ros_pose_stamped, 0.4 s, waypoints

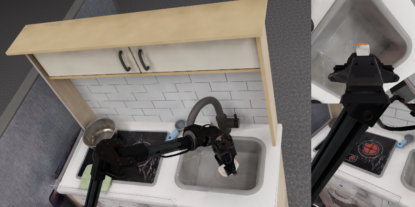R 308 -271 75, 1 0 -100, -70 -71 -1, 25. Camera -188 -513 957, 57 42 -70, 28 -91 -31
pose: {position: {x: 0.3084, y: -0.2713, z: 0.0749}, orientation: {x: -0.925, y: 0.380, z: -0.005, w: 0.001}}
gripper: {position: 0.0253}

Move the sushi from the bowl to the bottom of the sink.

pose: {position: {x: 0.3095, y: -0.2721, z: 0.0455}, orientation: {x: -0.923, y: 0.384, z: -0.005, w: 0.002}}
gripper: {position: 0.0150}
